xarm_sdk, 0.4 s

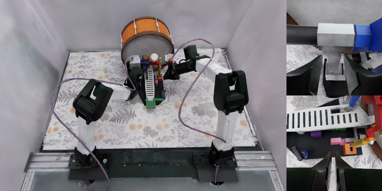R 442 -87 105, 9 87 -49, 99 -5 9, 5. L 502 86 93, 97 6 -24, 6 -100 2, 41. Camera -126 23 853, 51 2 -86, 0 -100 -2
right.set_servo_cartesian([441.7, -87.2, 104.7, 169.8, -60.4, 96.0])
right.set_gripper_position(46)
left.set_servo_cartesian([501.8, 86.1, 93.0, 175.3, -76.2, 8.2])
left.set_gripper_position(396)

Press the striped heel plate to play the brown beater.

right.set_servo_cartesian([441.6, -87.1, 104.8, 169.8, -60.4, 96.0])
right.set_gripper_position(48)
left.set_servo_cartesian([500.8, 84.6, 89.3, 179.9, -75.2, 2.8])
left.set_gripper_position(402)
